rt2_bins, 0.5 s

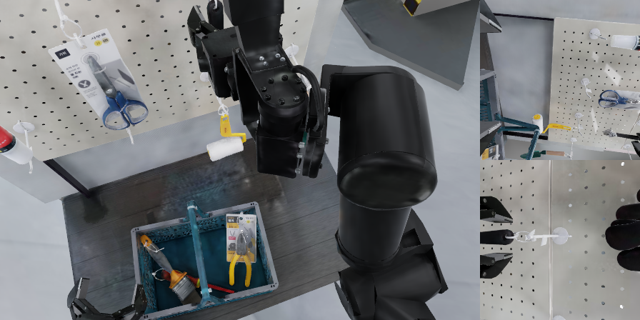R 619 -150 622, 97 -2 -24, -2 -100 -1, 43. L 450 153 222, 89 -44 4, -45 -89 10, 107. Camera 278 -50 959, 39 -15 -91, -36 -93 0

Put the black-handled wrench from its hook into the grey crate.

0 132 128 129 128 131 129 255 128 128 128 128 128 128 0
